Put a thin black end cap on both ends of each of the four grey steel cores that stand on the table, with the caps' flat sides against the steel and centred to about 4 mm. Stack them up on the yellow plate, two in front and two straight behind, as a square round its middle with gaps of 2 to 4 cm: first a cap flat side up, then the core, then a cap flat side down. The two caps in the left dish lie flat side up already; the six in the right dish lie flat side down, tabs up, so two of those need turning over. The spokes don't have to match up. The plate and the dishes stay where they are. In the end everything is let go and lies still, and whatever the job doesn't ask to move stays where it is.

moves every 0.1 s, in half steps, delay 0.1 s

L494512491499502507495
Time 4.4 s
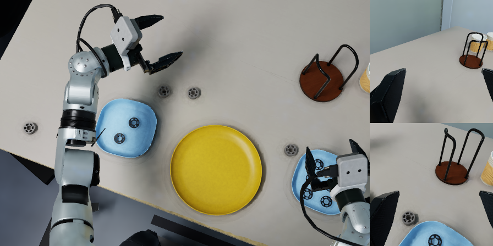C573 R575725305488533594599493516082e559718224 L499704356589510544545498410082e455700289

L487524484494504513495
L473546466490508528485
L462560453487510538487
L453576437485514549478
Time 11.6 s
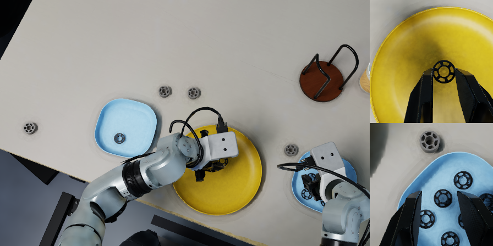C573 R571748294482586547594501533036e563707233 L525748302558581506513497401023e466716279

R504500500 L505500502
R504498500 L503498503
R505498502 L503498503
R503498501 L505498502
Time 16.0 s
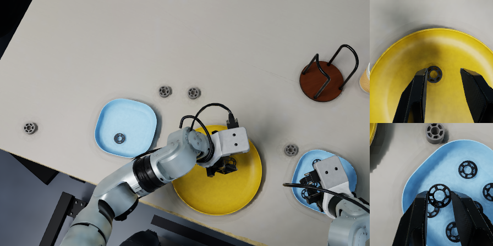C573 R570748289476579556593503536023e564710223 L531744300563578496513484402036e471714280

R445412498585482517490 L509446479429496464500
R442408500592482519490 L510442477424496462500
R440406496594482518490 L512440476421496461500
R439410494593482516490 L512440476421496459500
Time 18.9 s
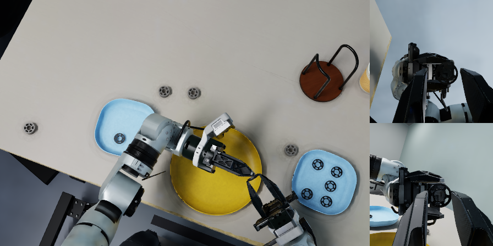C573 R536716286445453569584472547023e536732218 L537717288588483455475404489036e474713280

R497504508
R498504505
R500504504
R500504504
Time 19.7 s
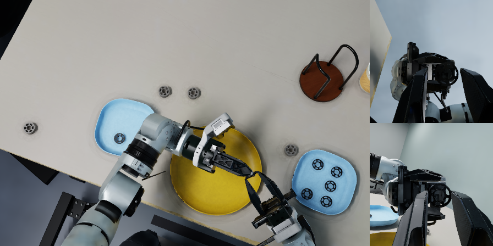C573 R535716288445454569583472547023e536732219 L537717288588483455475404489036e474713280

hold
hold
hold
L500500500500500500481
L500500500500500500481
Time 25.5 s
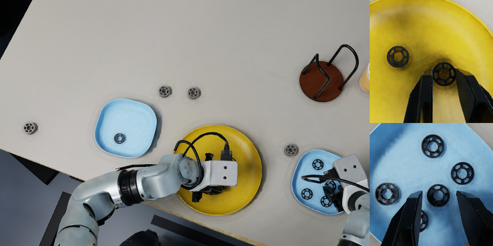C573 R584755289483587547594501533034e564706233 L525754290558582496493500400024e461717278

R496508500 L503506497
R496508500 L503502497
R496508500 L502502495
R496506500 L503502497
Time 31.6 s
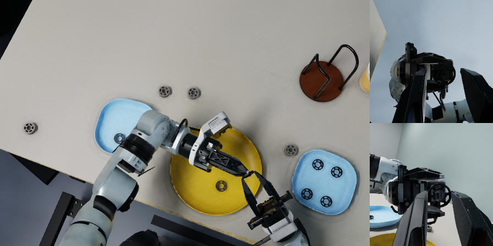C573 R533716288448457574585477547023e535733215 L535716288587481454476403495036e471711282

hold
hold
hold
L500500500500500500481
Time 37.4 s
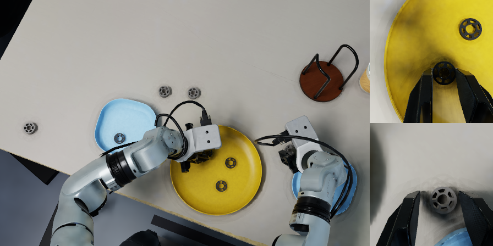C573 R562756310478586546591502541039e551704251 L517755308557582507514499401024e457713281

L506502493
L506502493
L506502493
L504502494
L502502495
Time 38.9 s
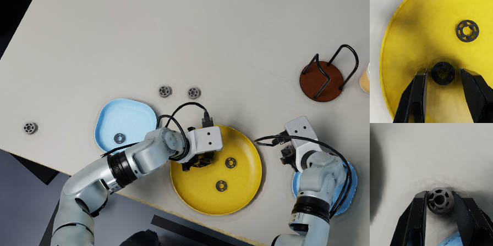C573 R562757310478586546591501541025e551704251 L518756307558581507513499401035e458714281

R500500500500500500492
R500500500500500500492
R500492500 L498492501
R500482500 L498484501
R500468500 L498470501
R500458500 L502456504
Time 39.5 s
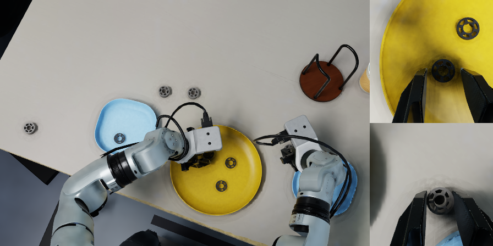C573 R562755310478586546591501541025e552704250 L517756308556582507514499401036e457713281

R484454493502496499490 L495446524502492495500
R469454489500494500490 L482446540501486493500
R447460481501488502490 L462454567503474492500
R432468476501486502490 L453462586503468490500
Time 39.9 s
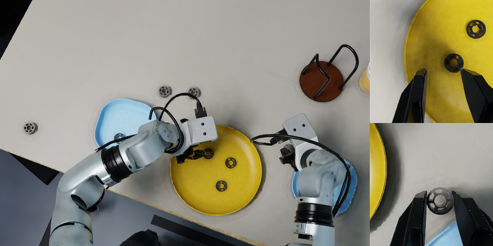C573 R559748308478587545590500543025e555705247 L514749312555582512520500402036e456711283

R425482470503484501490 L444476602502462488506
R421488470503482501490 L440484608504460488506
R425494470503484501490 L441492606506462489500
R430498472503486501490 L443494603506464489500
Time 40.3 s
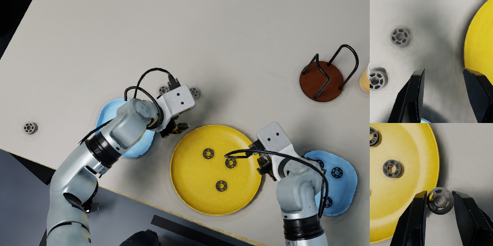C573 R545746303472587542585501553025e556709243 L503748328554580524542499409041e454708284

R442502478503488501490 L451498591508468493500
R452504483503490501490 L458500577506474493500
R469504489 L474500552505484496500
R483502494502498499490 L484498535505490496500
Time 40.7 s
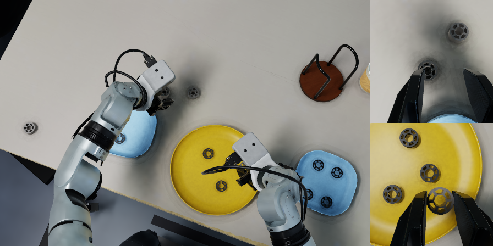C573 R534748298468586540580502560025e554713241 L494750343551578536559499419041e456705286

R496500500 L499494518505496496500
L505488513505500496500
R503498503 L508484510
R503498503 L509486507
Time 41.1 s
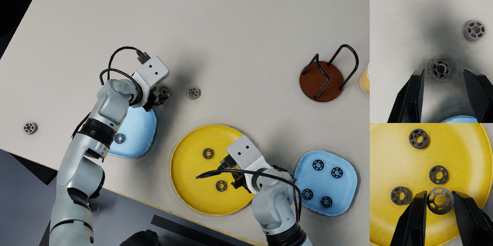C573 R532748297468586539579501561025e554713241 L492751345550578538562498421041e457705287

R503498503 L509484507
R503498503 L509484507
R503496503 L509488505
L506492504
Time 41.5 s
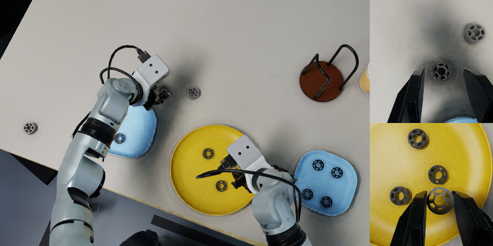C573 R533748297469586540580501561025e554714241 L492750346551577538562499421041e457704287

L503494503
hold
hold
hold
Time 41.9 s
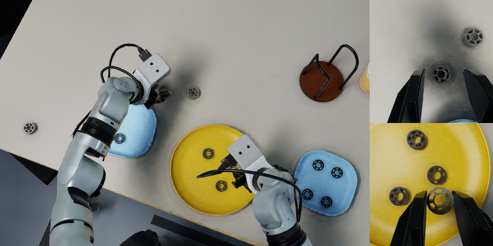C573 R533748298469586540580501560025e553714241 L493749346551576539561499421041e457704287

hold
R494502507 L500506500
R489502515 L500512500
R484512524 L500524500
R483520526 L499532498
R485528521 L497534499
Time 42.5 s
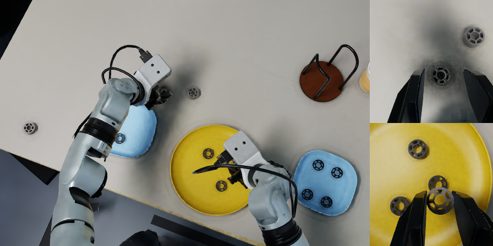C573 R530748300468586540580501561025e551714243 L494751346552576539561499421041e458705287

R492528516 L496532500
R497522508 L493528499
R499518503 L496518502
R502514499 L498510501
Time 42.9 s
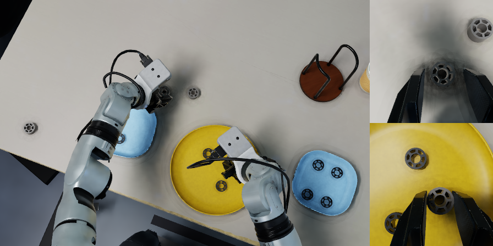C573 R528752303468586541580501560025e548715245 L493756346552576539561498421041e460705287

R499510498 L499508498
R498508496 L498506496
R498506496 L498506496
R499506498 L498506496
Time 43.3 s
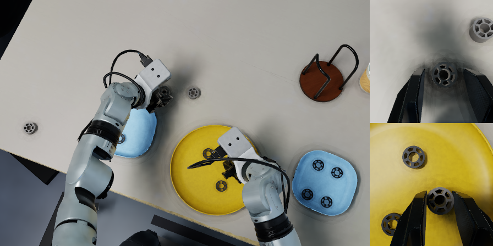C573 R528753303469586541580501560025e548715245 L494756346552576539561499421041e461705287

R499504498 L497506497
L497506497
L499504498
hold
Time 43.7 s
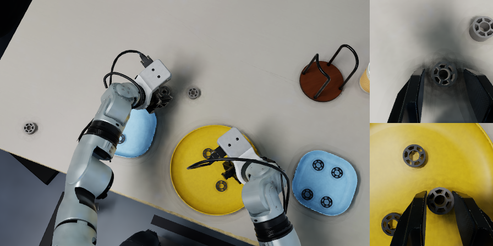C573 R528753303469586540580501560025e548715245 L493757346552576539561499421041e461705287

hold
hold
hold
R500500500500500500514 L500500500500500500476
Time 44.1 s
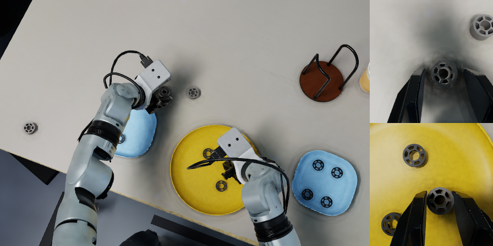C573 R528753303469586540580501560025e548715245 L493757346552576539561499421041e461705287

R500500500500500500513 L500500500500500500476
R500500500500500500508 L500500500500500500487
L500500500500500500493
L500500500500500500493
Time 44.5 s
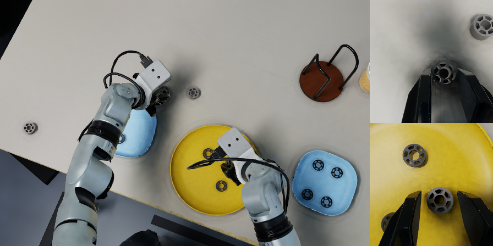C573 R528753303469586540580501560036e548715245 L493757346552576539561499421026e461705287

L500500500500500500493
R500494500 L500492500
R500488500 L500482500
R500478500 L502468499
R500468500 L500458500
R525462498503506503500 L511452478499504498490
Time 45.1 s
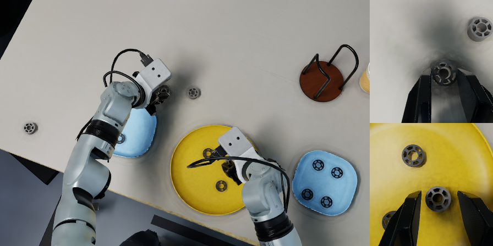C573 R529752303470586540580500560036e549714245 L493754346551577539561500420026e459705286

R549462498506514504500 L519450458499508498490
R583466497509526505500 L535456427500516496490
R604474495511532506500 L546460412502520495490
R623486493512538508500 L553472396502524495490
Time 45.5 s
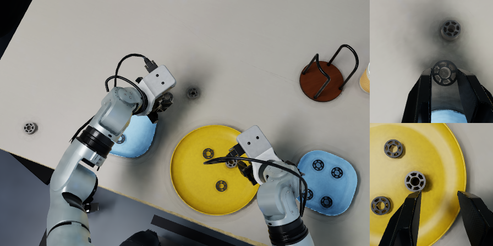C573 R540747302474585545586500551036e553713242 L496748336553578534555499417026e453708284

R628490497516540507500 L554478394503524497490
R628500497514540507500 L550488395501522497490
R626504496513538506500 L548494401500522496490
R607508498510532504500 L536500418501518497490
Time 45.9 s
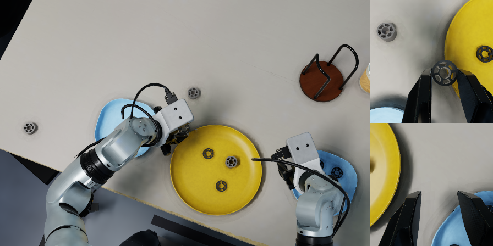C573 R562746301483581556596500529036e558713236 L506747317558577526542499409026e450714279

R591510495510528503500 L530504432501514497490
R561510497507518501500 L520506453500510500490
R542506496505512502500 L511506469500506500490
R523502497503506501500 L503504486
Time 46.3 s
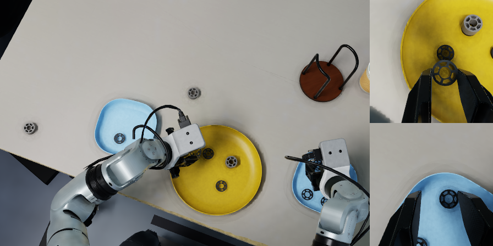C573 R575749301490578562599501515036e559712235 L511747307560577522534500406026e452718276

R513496499 L503502490
R506494500
R506494500
R506494500
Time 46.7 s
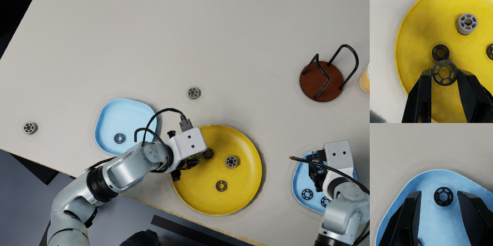C573 R577749301491578562599501513036e559712235 L511748305560577521533500406026e452718275

R504494500
R503496501
R503496501
hold
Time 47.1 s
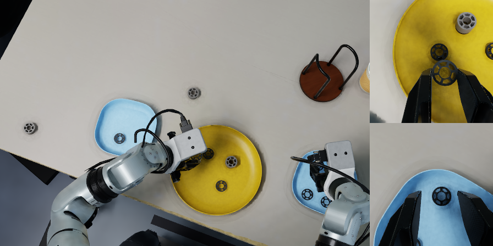C573 R577749300491577563599501513036e559712235 L511748305560577521533500406026e452718275

hold
hold
hold
R500504500 L509502505
R502510499 L518502508
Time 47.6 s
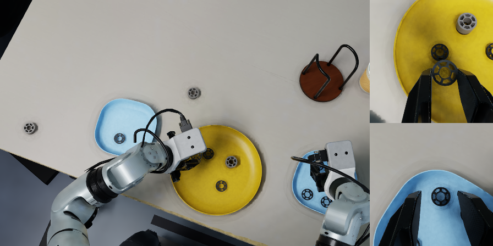C573 R577749301491577563599501513036e559712235 L511748305561577521534499406026e452718275

R502522499 L529514514
R501532497 L534522514
R499536498 L526528517
R498536496 L517530515
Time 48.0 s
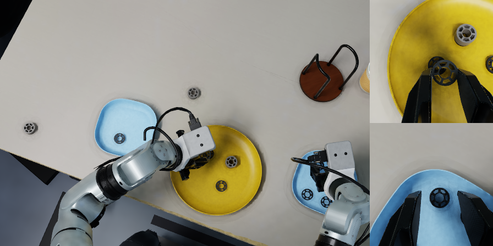C573 R578751301491577564599500513036e559712235 L517750306562576520533497406026e456719276

R498528496 L508524510
R498522496 L503516507
R498516496 L500508504
R497512497 L499506503
